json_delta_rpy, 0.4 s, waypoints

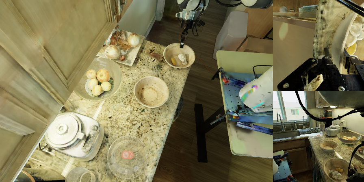R 377 -364 44, 8 61 -79, 14 77 62, 25. Camera 622 471 961, 3 -45 -89, -100 -8 0

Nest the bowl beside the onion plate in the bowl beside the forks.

{"arm": {"position": {"x": 3.2, "y": 3.5, "z": -2.9}, "rotation": {"roll": -0.1, "pitch": -1.5, "yaw": -0.9}, "grip": 0.30}}
